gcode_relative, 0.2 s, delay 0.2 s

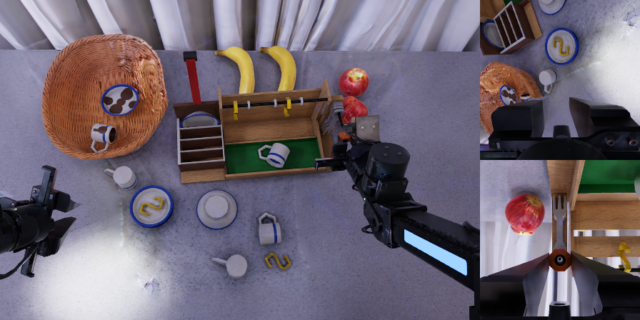R 479 -247 128, 86 1 -50, -1 100 0, 24. L 341 287 202, 40 -23 -89, -82 33 -46, 26. Camera 156 18 804, 40 -5 -92, -9 -100 1

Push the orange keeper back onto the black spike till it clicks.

T1 G91 G1 X11.7 Y0.0 Z0.4 A0.0 B0.0 C0.0 S0.0
T2 G91 G1 X0.0 Y0.0 Z0.0 A0.0 B0.0 C0.0 S25.8
